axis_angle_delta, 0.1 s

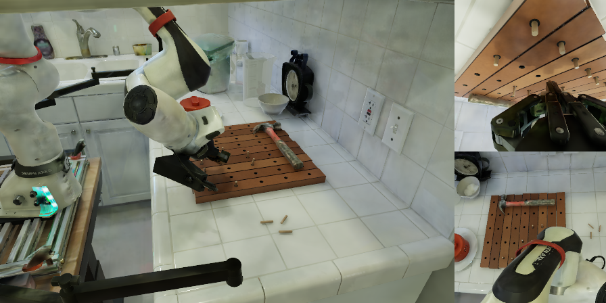R 476 -123 59, 50 49 -72, -70 71 0, 4. Camera 344 -796 500, 19 83 -52, 97 -23 0

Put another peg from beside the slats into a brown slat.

position: 0.2 0.1 0.0; rotation: 0.28 0.07 0.96 0.3; gripper: 0.0
